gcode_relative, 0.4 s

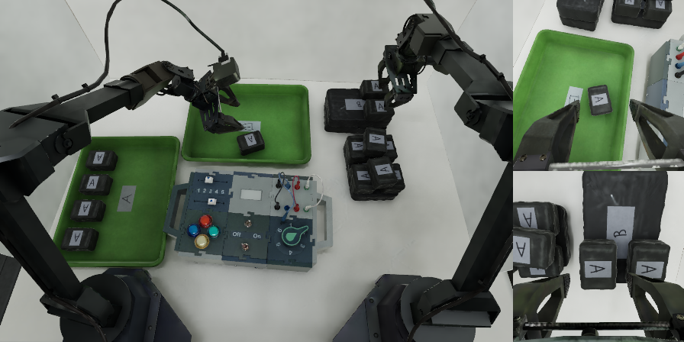R 512 -314 144, 0 0 -100, 100 0 0, 66. L 439 68 161, 11 -65 -75, -99 -17 1, 66. Camera -3 0 746, 44 3 -90, 1 -100 -2

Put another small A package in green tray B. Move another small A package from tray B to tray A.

T1 G91 G1 X-0.4 Y0.2 Z-0.4 A0.0 B0.0 C0.0 S66.6
T2 G91 G1 X1.1 Y0.5 Z0.2 A0.0 B0.0 C0.0 S66.6
